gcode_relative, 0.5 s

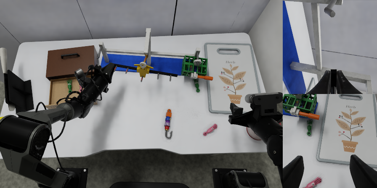R 224 -304 224, 74 5 -67, 7 -100 0, 59. L 418 147 161, 89 -43 -17, 19 1 98, 7. Camera 3 -5 844, 40 4 -92, 0 -100 -4

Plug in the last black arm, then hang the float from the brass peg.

T1 G91 G1 X0.0 Y0.0 Z0.0 A0.0 B0.0 C0.0 S59.6
T2 G91 G1 X1.9 Y-0.8 Z-1.1 A0.0 B0.0 C0.0 S0.0
